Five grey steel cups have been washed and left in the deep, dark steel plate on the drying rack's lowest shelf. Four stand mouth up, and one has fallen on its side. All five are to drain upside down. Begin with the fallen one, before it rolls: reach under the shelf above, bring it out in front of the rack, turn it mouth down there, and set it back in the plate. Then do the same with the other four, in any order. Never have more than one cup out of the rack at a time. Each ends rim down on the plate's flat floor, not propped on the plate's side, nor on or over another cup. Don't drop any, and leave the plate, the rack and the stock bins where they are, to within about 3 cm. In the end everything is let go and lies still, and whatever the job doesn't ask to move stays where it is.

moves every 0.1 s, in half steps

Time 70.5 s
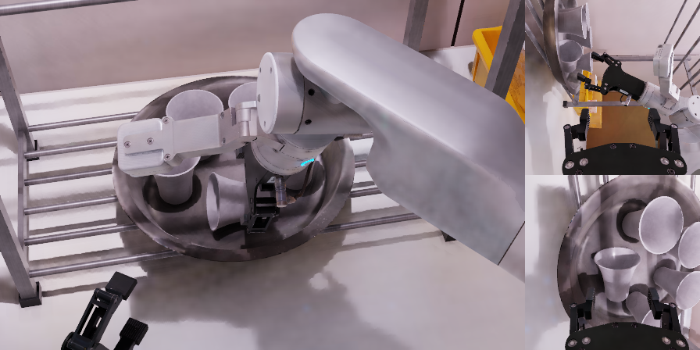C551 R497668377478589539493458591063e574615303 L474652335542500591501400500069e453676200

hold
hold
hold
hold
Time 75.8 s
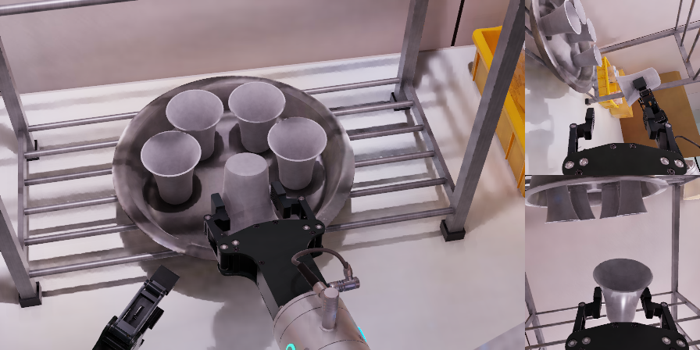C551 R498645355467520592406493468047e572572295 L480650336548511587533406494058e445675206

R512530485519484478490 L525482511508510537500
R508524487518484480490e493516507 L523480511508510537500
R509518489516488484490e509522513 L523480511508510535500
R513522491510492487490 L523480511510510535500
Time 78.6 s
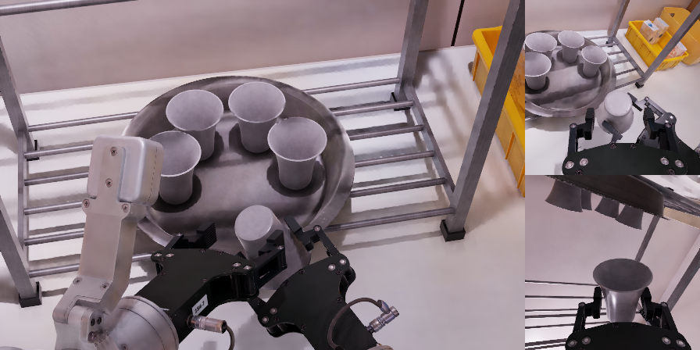C551 R502653351450506586419532450047e590593302 L497644346544540580589470466058e426659240

hold
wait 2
L505506509502500502500
L512512517504502504500
Re528530499 L518514522
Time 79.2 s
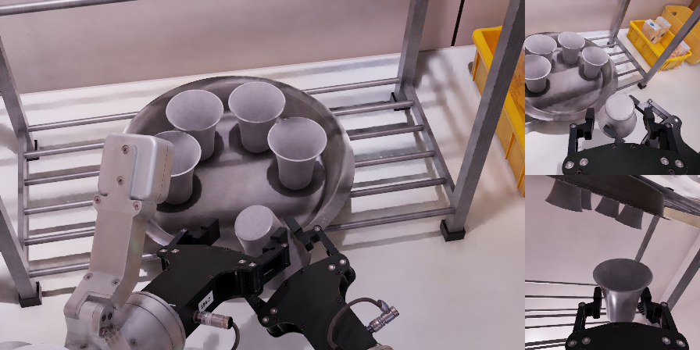C551 R502653350449506586420533450047e591593302 L498646348543540581590473465058e427658241

Re536540500 L517512526504502502500
R506506503 L516508522
L512506515
Re530536497 L507502509500500500460
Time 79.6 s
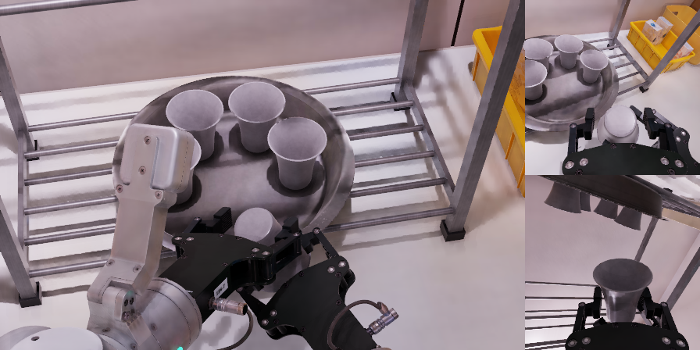C551 R502653350449506586420533450047e594597302 L501648352543540581590474464052e428658244

Re541546495 L504500502500500500460
R508504503 L502500500500500500460
R504502502 L502498500500500498465
R504500502500502500524 L502498500500500498465
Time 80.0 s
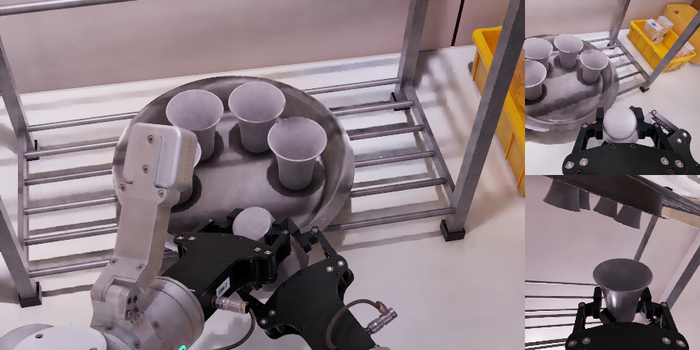C551 R502653350449506586419532450048e598601302 L501648353543540581590474464035e428658244

R504500500500502500524 L502498500500500500465
R509498489500500498520
R513494477502498498505e537532490
R526494465511496489500e550534486
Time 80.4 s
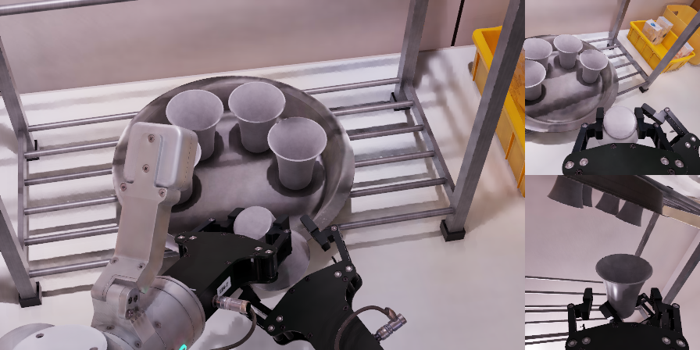C551 R504652347449505586421536451069e603604300 L501648353543540581590474464035e429658245

R539502458514496481500
R540502466519494476500 L497502510500496502490
R535496480523492472500e549508479 L496506520498494504490
R533494490525494471500e555514474 L491516541495486511490
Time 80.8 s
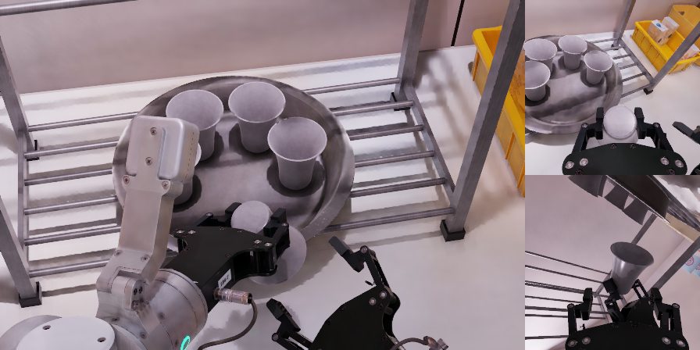C551 R511652341445501583432557454069e611605297 L500649356539542582592476469035e431658247

R537502492521496472500 L485524559492478517490
R523502495512496483500 L497512540497488510490
R518496500514496485500e536512480 L497514540497488510490e520486535
R518494500518494480500e543514475 L484526556492480515490
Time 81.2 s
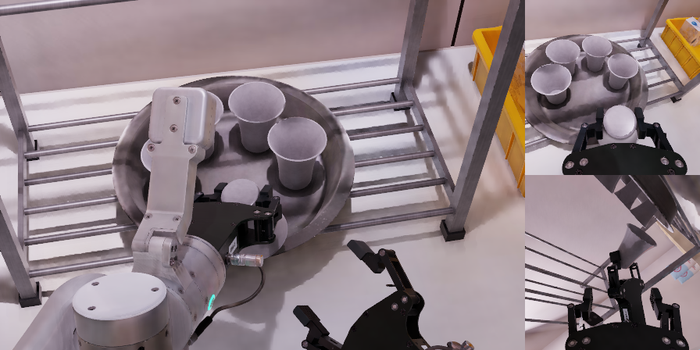C551 R516652341442500581443572460069e618605293 L497654366523549584597485482035e437656255

R524502503514498483500 L490520551494482513490
R522500502516496482500 L491526547494482513490
R524498505519494476500 L486540549492480515490
R521496506516496482500e526494481 L494532538495484511490
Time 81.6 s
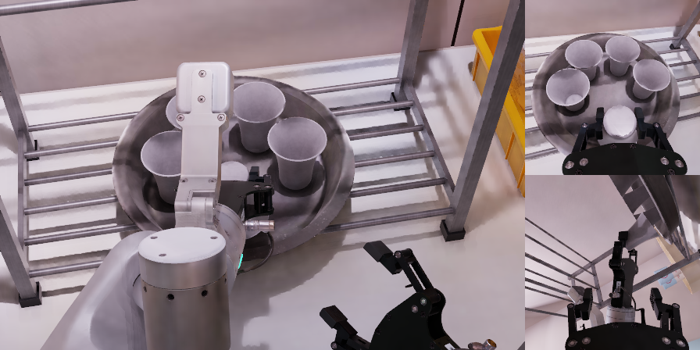C551 R520652341438499579456583467069e622603291 L494660376506554584600494496035e445654262

R521494506518496480500e511476491 L495524524497490508490
R529500509521494474500 L492524517497492508490
R523492513521498472500 L490520513497494506490
R507490509514502485500 L497508506
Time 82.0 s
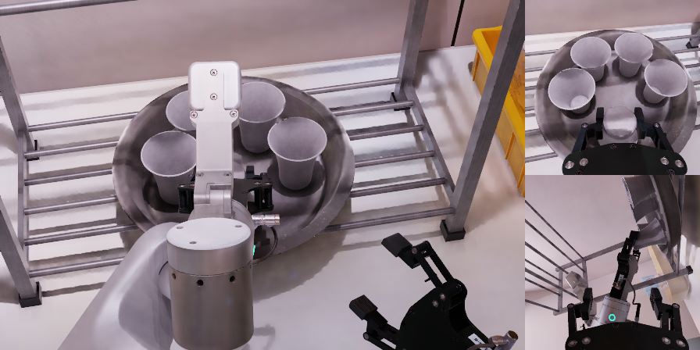C551 R525653343437500578470592476069e622596290 L493664379500556583600498501035e448653264

R498492500
R496498498
R496498498
R496498498
R498498500
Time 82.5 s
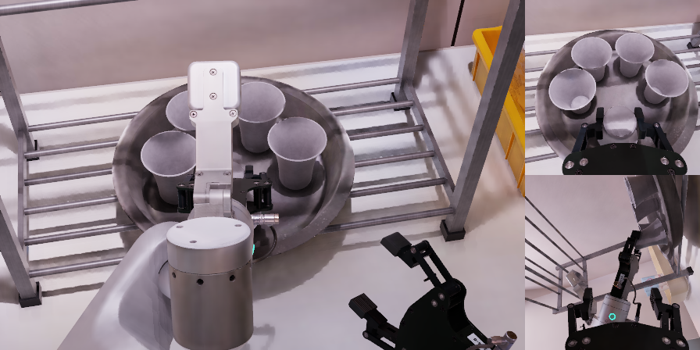C551 R525652343437499578471593478069e622596290 L493664379500556583600499501035e448653264

hold
hold
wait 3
R508500503496496504500 L498506504
R513500506489500507500 L495514507
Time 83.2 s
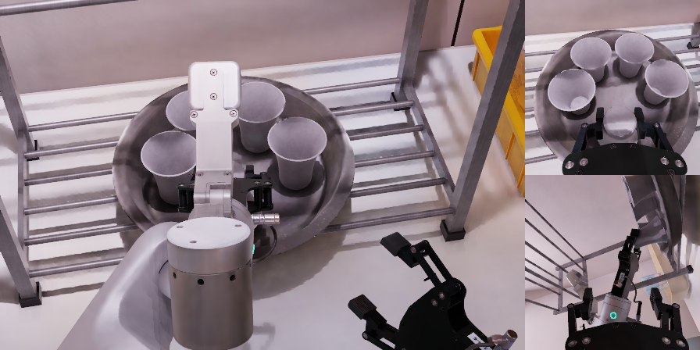C551 R525652343437500578470592475069e623596290 L493665379500556583600498501035e448653264

R511496505493500505500 L496512504
R504496502 L494504499
L496500500
L496502500
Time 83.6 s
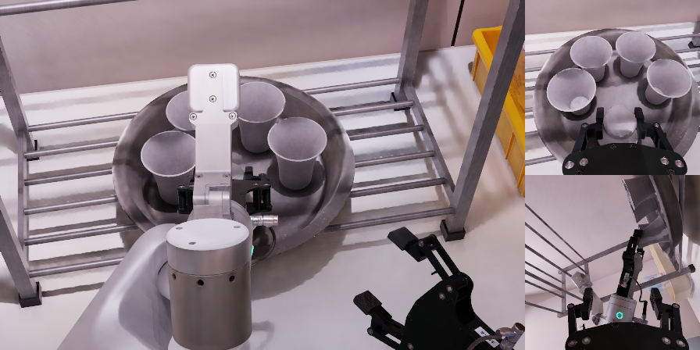C551 R526652343437501578468591474069e624596289 L492666380500556583600498501035e448653264

hold
hold
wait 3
R500500498488500515500 L498504500
R500500498476500532500 L498510502
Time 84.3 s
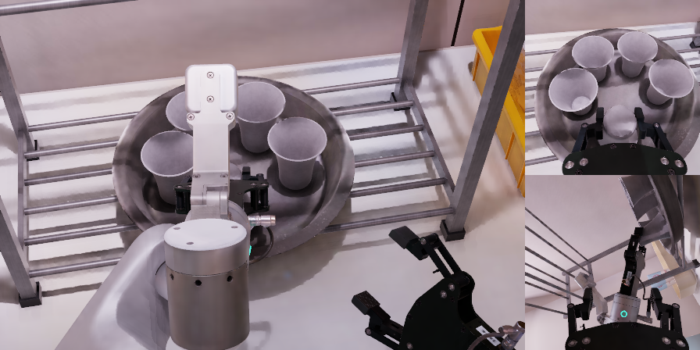C551 R526651343436500577461586468069e626597288 L492666380500556583600499501035e447653264

R502504500463502546500e539550472 L496516504
R502504502451502557500e544558467 L493522505
R509506505442504570500 L494524503
R506504503439502576500 L498522500
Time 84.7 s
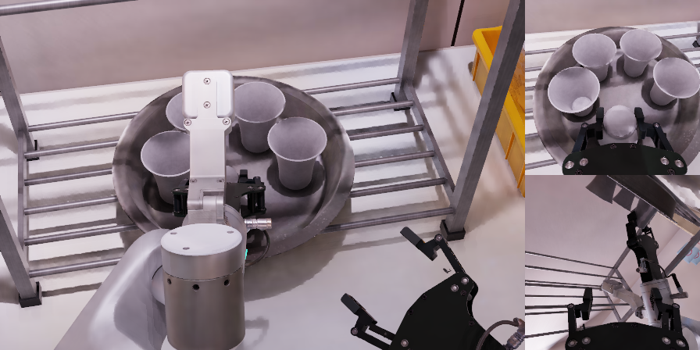C551 R526651343437500577434551445069e632605283 L491668381500555583600498501035e447653264

R504504502439502576500 L500518498
R504504502439502576500e521542474 L500516498
R504504502439500576500e519542474 L498514500498500500516
R508506503437502577500 L498512500498500500516
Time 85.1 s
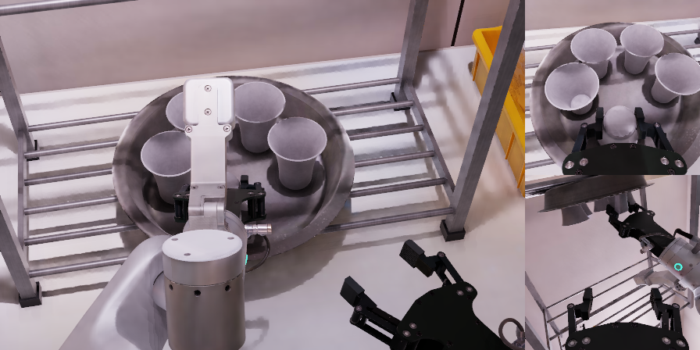C551 R526652343436500577426470439069e636612278 L491670381500556583600498501042e447653263

R504502502437502577500 L498500496500498500513
R502502500439502576500 L501492492
R502500498439500576500 L504476478500498502500
R502502498437500577500 L506462466502498504500
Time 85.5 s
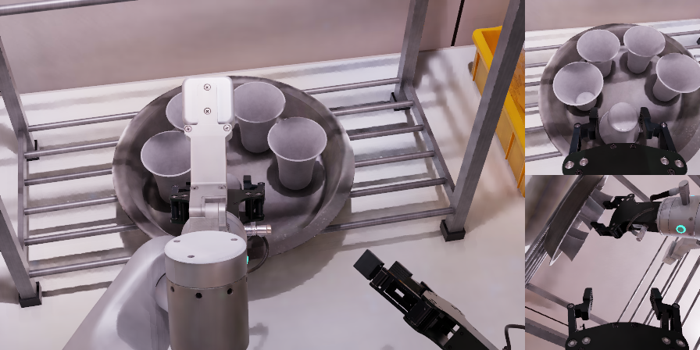C551 R526652343437500577454419462069e637617275 L490668379497556583600500503050e447654263

R502502498434502581500e514546463 L512454465506502505519
R502504498434502581500e512546465 L512456469506504505519
R502508496437500577500 L513474493504508502512
R502506498437500577500 L521488514502514500500
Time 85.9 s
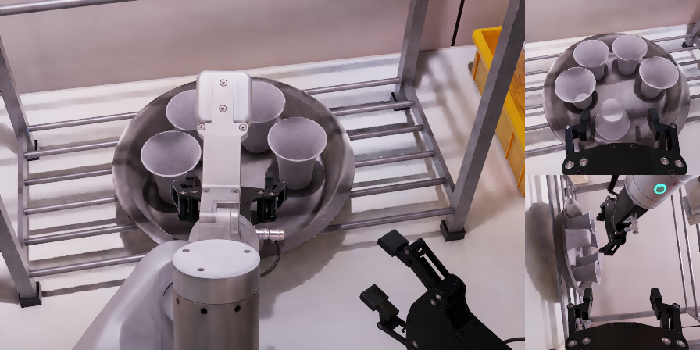C551 R525651342437499578518403514069e640625269 L494660374500553585600502498068e446654262

R504506500441500572500 L533502532502514500500
R504506502446500564500 L544512541502514500500
R504506502461502546500 L543514533502510500500
R504502502458502552500 L531508528502506500500
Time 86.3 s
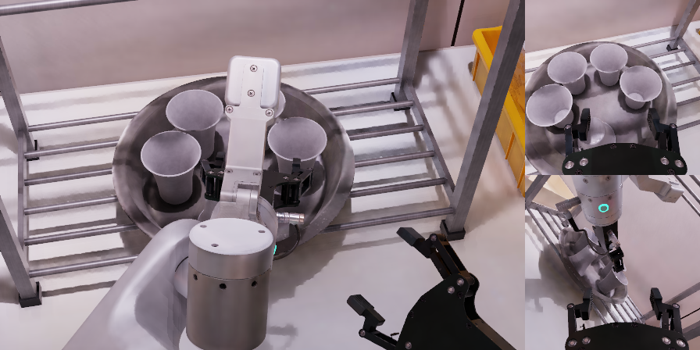C551 R526651343437500578553426542069e640628266 L500661380507551586600502491068e447651266

R500502500444500570500 L533510526500506498500
R502502500439500576500 L524508521
R500504500437500575500e498528480 L517504512500504500500
R500504500437500577500e498530480 L513502510
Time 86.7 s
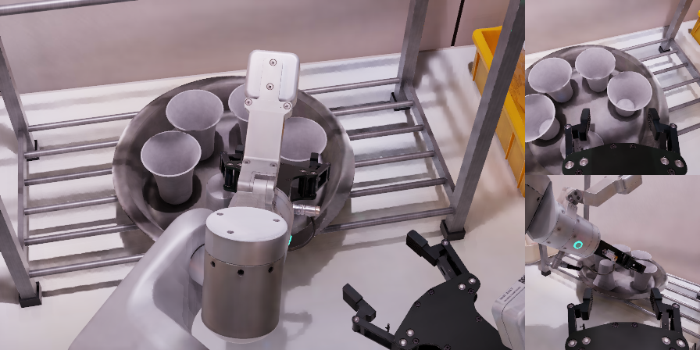C551 R526651343437500578578498563069e641632263 L505664384510551585599502487068e450649268

R500506500437500577500 L511502511502502500500
R500506500439500576500 L515504510
R500502500439502576500 L513504510500502500500
R500504500437502577500 L515502510500504498500e499486510
